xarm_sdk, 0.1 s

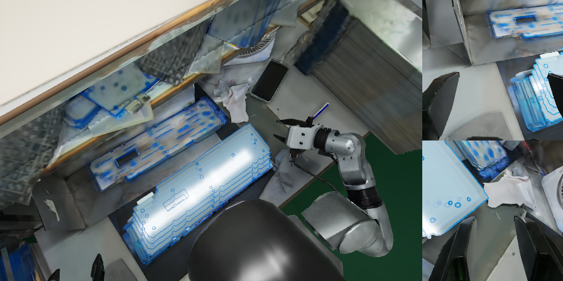R 192 -272 130, 79 26 -56, 57 -65 50, 32. L 217 287 180, 75 -30 -59, -33 -94 6, 82. Camera 118 19 718, 26 -20 -94, -62 -79 0
right.set_servo_cartesian([192.5, -271.9, 130.2, 138.1, -41.2, 72.0])
right.set_gripper_position(330)
left.set_servo_cartesian([217.4, 286.5, 179.6, 173.8, -53.5, -14.2])
left.set_gripper_position(850)

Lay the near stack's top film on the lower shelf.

right.set_servo_cartesian([194.7, -270.7, 122.2, 133.4, -36.8, 77.8])
right.set_gripper_position(320)
